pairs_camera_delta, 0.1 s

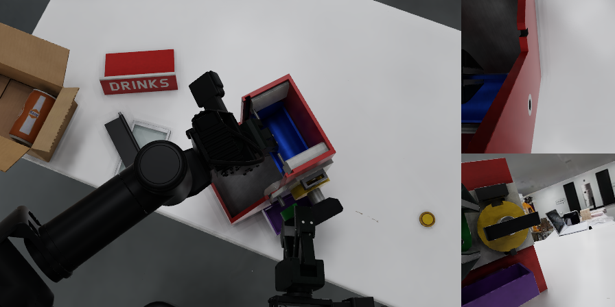R 112 110 940, 1 -92 39, -27 38 88, 46. L 67 -13 993, 45 0 89, 77 -51 -38, 6. Camera 1075, 0 -25 -97

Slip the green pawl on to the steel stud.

R: position x=-2 y=+0 z=+0 rotation rx=-0.1 ry=+0.1 rz=+0.0 grip=-11 | L: position x=+0 y=+0 z=+0 rotation rx=+0.0 ry=+0.0 rz=+0.0 grip=-6
